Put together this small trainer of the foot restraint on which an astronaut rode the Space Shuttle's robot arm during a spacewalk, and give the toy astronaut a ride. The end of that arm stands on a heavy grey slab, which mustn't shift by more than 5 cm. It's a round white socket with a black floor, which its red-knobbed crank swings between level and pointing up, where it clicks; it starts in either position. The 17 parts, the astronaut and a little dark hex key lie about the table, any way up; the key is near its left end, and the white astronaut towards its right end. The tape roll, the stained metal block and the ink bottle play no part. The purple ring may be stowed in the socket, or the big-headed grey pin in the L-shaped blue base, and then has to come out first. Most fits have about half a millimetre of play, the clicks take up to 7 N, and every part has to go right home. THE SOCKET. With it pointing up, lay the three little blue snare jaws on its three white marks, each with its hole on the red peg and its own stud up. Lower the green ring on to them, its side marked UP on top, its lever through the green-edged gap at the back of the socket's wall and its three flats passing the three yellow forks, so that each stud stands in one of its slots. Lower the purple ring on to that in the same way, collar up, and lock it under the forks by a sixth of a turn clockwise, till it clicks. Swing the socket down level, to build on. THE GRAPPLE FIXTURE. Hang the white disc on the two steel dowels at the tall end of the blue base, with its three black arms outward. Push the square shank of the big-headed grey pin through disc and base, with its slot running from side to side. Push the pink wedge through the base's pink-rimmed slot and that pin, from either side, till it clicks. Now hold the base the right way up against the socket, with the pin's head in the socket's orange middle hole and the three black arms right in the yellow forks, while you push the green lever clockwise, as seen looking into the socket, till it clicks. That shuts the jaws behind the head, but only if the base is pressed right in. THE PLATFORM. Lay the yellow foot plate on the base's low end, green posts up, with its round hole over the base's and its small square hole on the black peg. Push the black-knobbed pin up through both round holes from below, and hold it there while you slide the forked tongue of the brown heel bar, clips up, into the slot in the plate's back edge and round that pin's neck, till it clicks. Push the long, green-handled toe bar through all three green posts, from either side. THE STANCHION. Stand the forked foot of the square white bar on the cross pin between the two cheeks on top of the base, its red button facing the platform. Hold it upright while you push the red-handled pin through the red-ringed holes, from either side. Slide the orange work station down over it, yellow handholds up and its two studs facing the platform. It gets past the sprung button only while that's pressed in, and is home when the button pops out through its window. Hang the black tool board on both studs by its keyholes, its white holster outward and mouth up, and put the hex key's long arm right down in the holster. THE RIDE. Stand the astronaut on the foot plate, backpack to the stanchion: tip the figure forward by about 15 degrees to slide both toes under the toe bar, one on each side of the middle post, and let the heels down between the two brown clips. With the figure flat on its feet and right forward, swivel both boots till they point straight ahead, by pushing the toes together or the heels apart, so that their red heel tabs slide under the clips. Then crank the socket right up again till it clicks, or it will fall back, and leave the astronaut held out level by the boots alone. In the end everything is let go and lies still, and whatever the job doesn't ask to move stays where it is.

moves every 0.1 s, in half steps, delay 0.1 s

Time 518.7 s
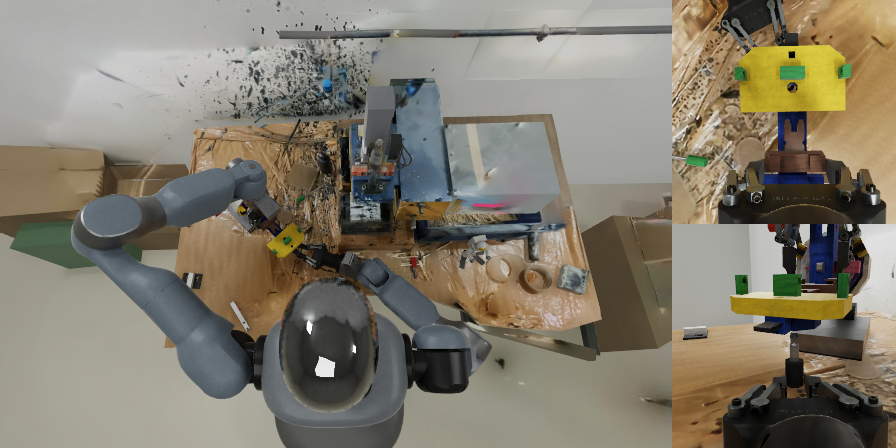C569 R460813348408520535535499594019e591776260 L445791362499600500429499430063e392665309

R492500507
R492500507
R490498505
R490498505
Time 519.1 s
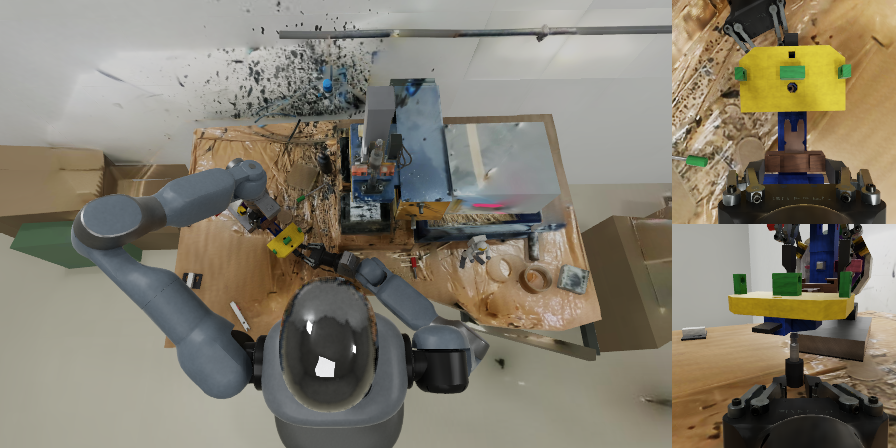C569 R458813349408520535535499594019e590776260 L445791362499600500429499430063e392665309

R494498504
R498500504
hold
hold
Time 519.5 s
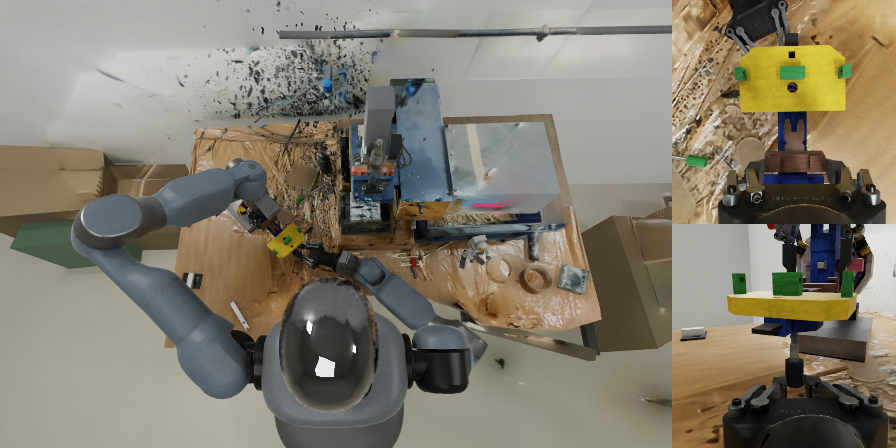C569 R457813349408520535535499594019e589777261 L445791362499600500429499430063e392665309

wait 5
L502502500
L504506500498500502490
L506508498496500504490
L504506498
L502504500
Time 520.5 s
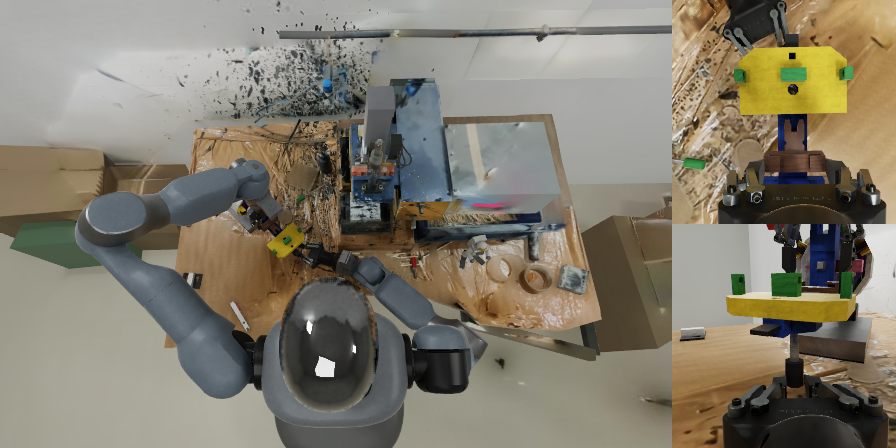C569 R457813349408520535535499594019e589777261 L445792362497600499429497430063e394665311

L500506500
L502506502
L502504502
hold
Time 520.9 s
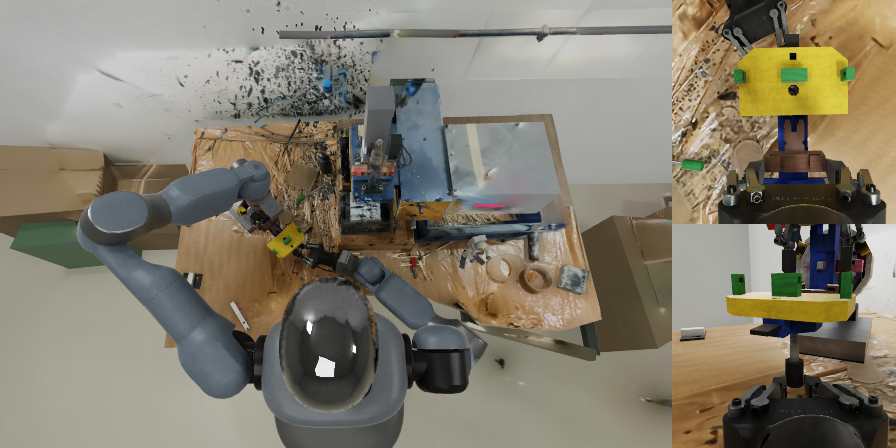C569 R457813349408520535535499594019e589777261 L445793362497600499429497430063e394665311

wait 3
R504494498500500504490
R508488495501502508490
R508496497
R506502498
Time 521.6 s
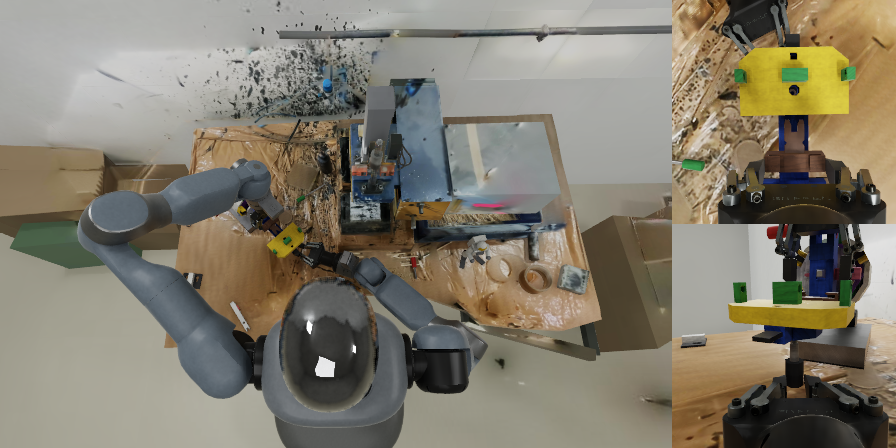C569 R458811349408517535536499593019e589777260 L445793362497600499429497430063e394665312

hold
hold
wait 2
R504500500500500498490
R504498498502498498490
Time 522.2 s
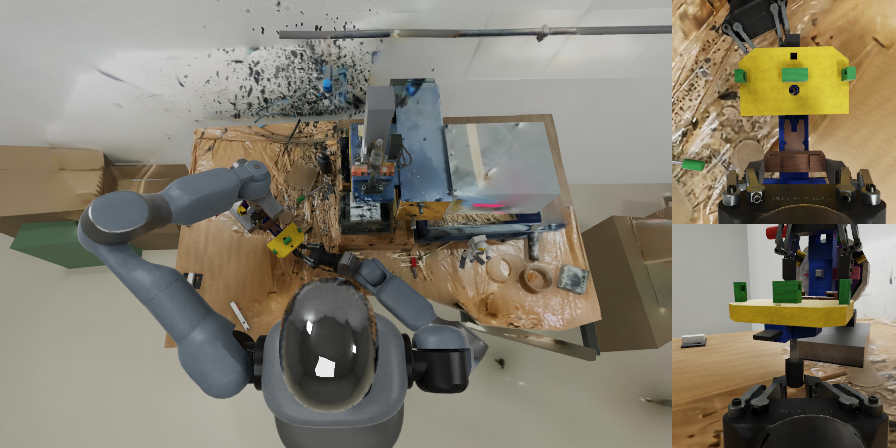C569 R458811349408517535536499593019e589777259 L445793362497600499429497430063e394665312

R502494500
R500492500
R498490500
R500492502
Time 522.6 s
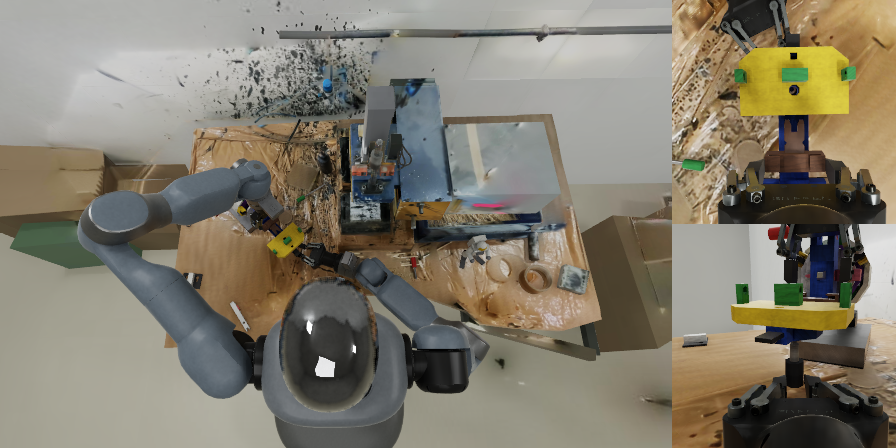C569 R458811348408517535535499594019e590776260 L445793362497600499429497430063e394665312

R500490502
R500488502
R498486500
R498484500
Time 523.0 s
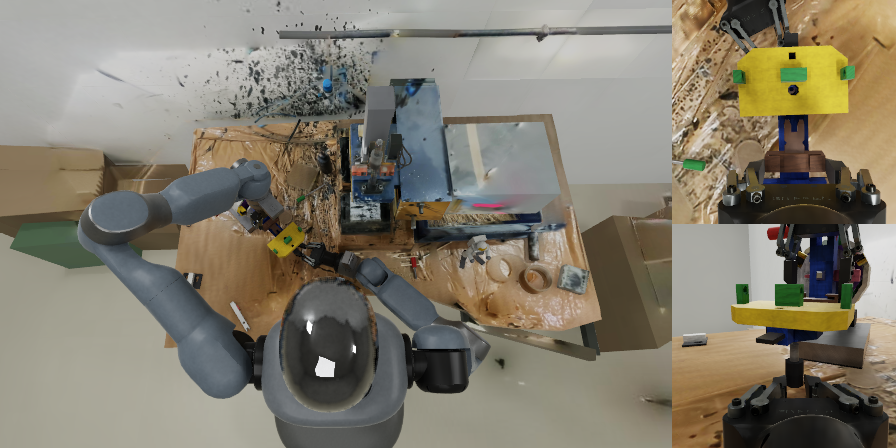C569 R459810348408518535535499594019e591776260 L446793362497600499429497430063e394665312

R496482500
R496480500
R500500500500500500490
L498502498
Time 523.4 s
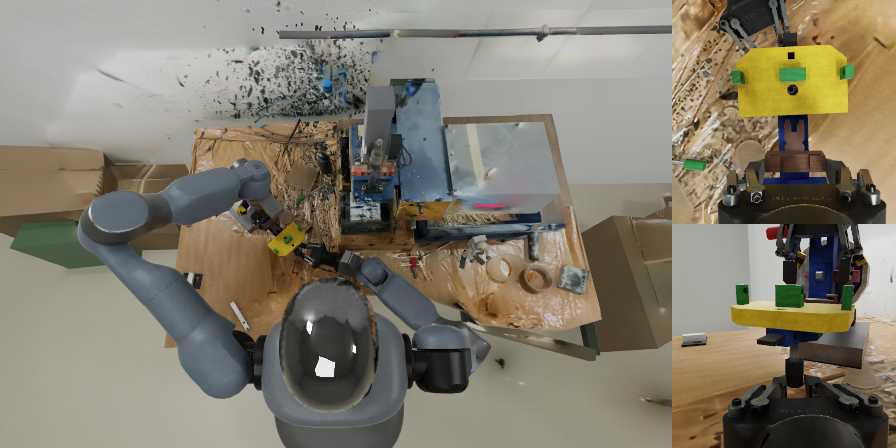C569 R459810349408519535536499593019e591776259 L446793362497600499429497430063e394665312

L498502498
L498502498
L498502498
R496494502 L498502498
R492490503 L498502498
R494490498
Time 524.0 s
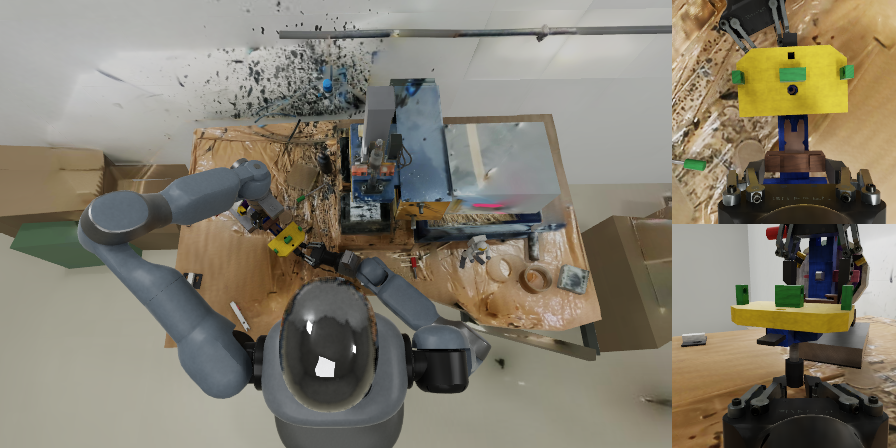C569 R459810349408519535536499593019e591776260 L446793362497600499429497430063e394665312

R498492496
R504498498
R510502499
R506504504
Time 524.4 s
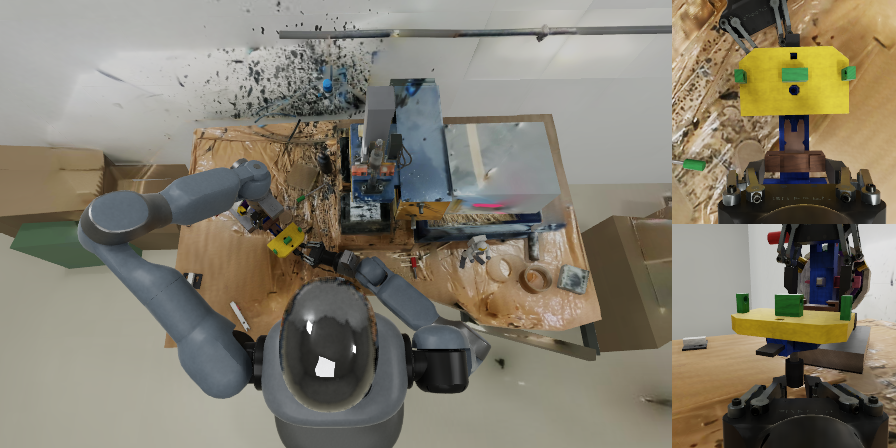C569 R459808349408518535535499593019e591776260 L446793362497600499429497430063e394665312

R502504506
R498504504
R496502502
R498502502
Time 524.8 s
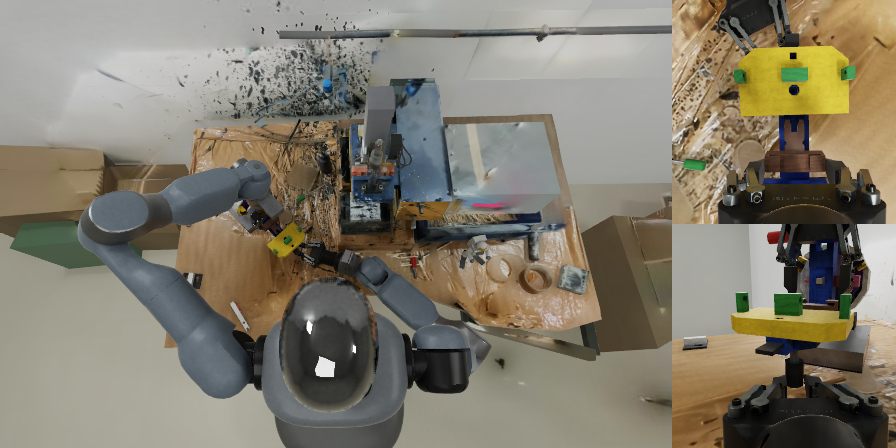C569 R459809349408518535535499594019e591776260 L446793362497600499429497430063e394665312

R502502502
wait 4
R500498502
R496494502500498502490
R496492502
R496490504
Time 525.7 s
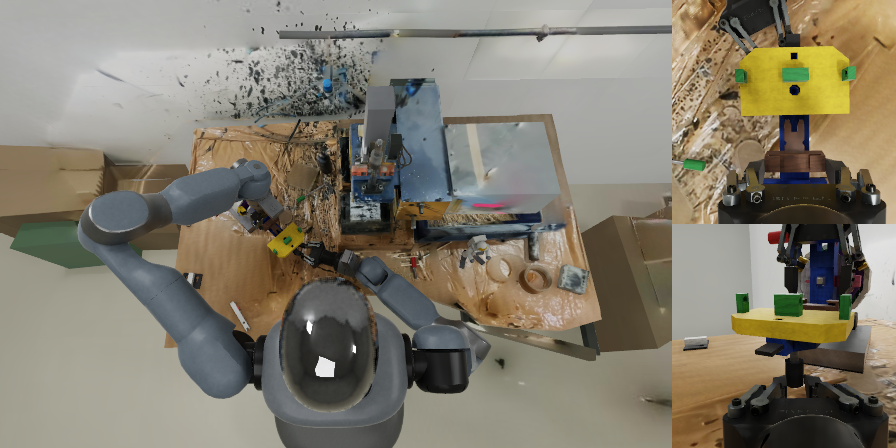C569 R458808348408518534535499594019e591776260 L446793362497600499429497430063e394665312

R498488502
R498486502
R498482504
R498484504
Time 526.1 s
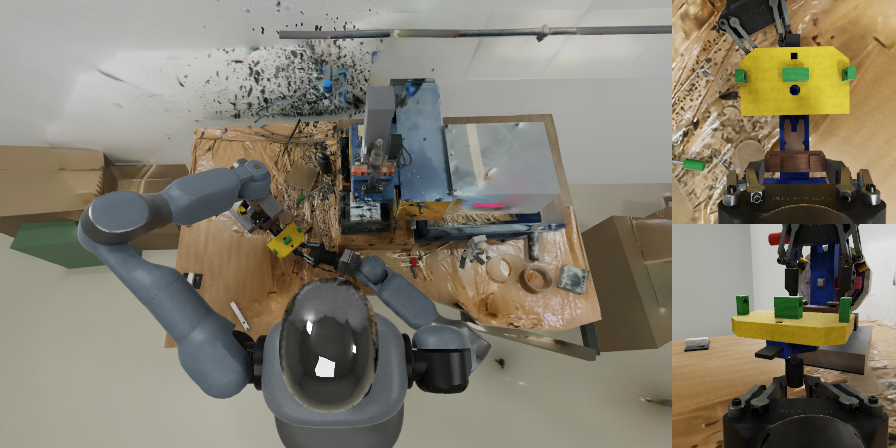C569 R458808348408518534534499594019e591776260 L446793362497600499429497430063e394665312

R498482504
R498482504
R498482504
R498480504
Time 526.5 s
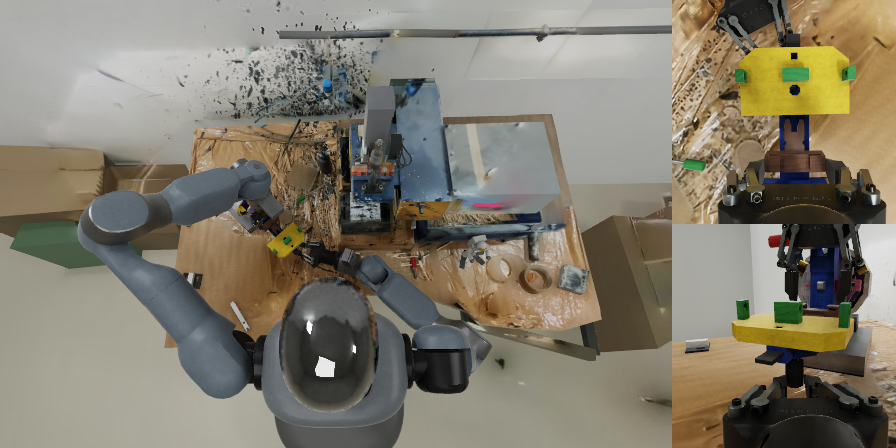C569 R458807348408519534534499594019e591776260 L446793362497600499429497430063e394665312

R496480504
R496478502
R500500500500500500490
hold
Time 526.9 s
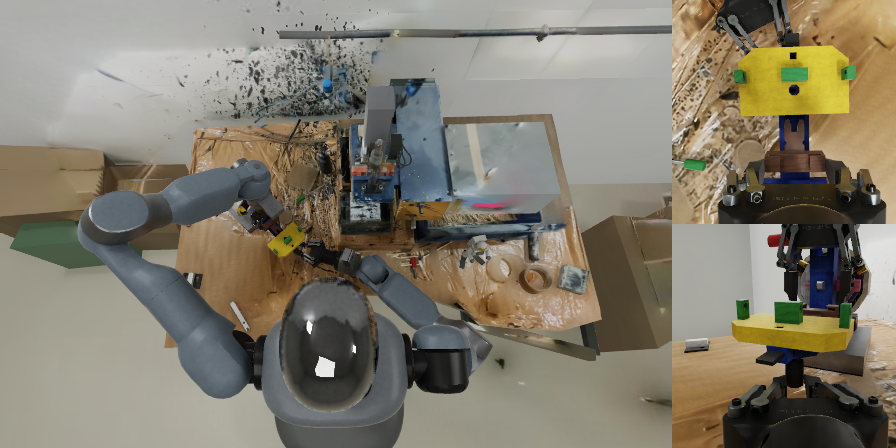C569 R459806348408519534535500594019e592775260 L446793362497600499429497430063e394665312

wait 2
R494492500
R490488503
R494488498
R498488494
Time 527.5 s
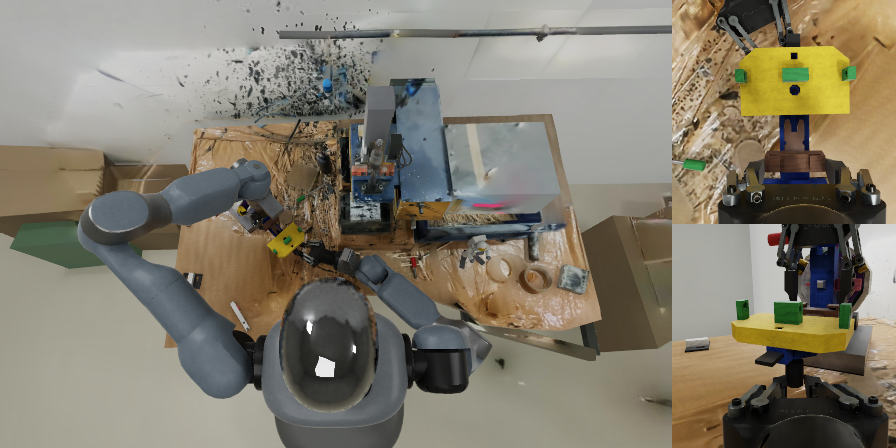C569 R458807348408520534535500594019e592775260 L446793362497600499429497430063e394665312

R504488496
R508496497
R506498502
R502500504
